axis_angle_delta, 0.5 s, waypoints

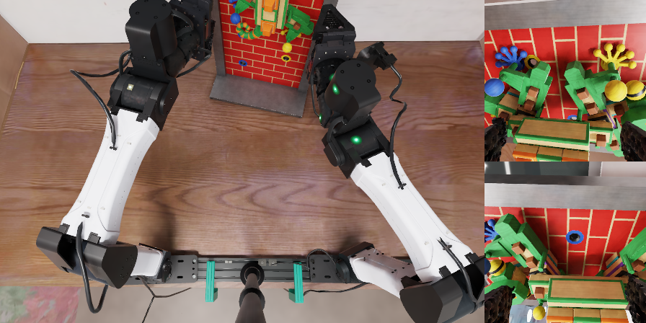R 427 -131 426, 100 2 4, 4 -7 -100, 75. L 471 87 436, 91 -39 -16, 12 -13 98, 74. Camera 0 21 873, 34 1 -94, 0 -100 -1

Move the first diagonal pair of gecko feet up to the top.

right position: -0.6 2.1 -6.2; rotation: -0.16 0.83 0.53 7.4; gripper: 7.5
left position: 0.2 0.2 0.4; rotation: 0.77 0.02 0.63 1.6; gripper: 7.5
